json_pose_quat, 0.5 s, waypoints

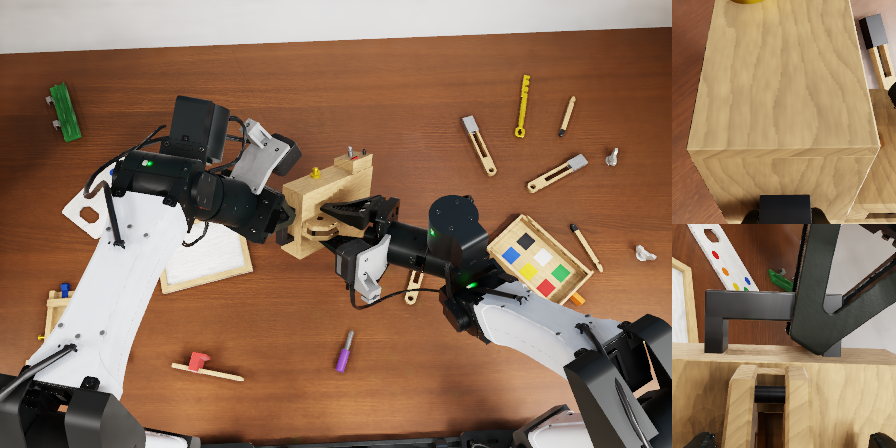R 311 28 176, 39 90 -19, 60 -9 79, 48. L 321 89 189, 15 -55 -82, -59 -72 38, 14. Camera 27 32 896, 37 -2 -93, -5 -100 0
{"right": {"position": [0.311, 0.028, 0.176], "rotation": [0.071, -0.381, -0.671, -0.632], "gripper": 0.048}, "left": {"position": [0.321, 0.089, 0.189], "rotation": [0.255, 0.913, -0.277, 0.157], "gripper": 0.014}}

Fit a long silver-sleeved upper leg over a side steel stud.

{"right": {"position": [0.298, 0.000, 0.179], "rotation": [0.072, -0.386, -0.673, -0.627]}, "left": {"position": [0.320, 0.088, 0.194], "rotation": [0.263, 0.910, -0.278, 0.161], "gripper": 0.000}}
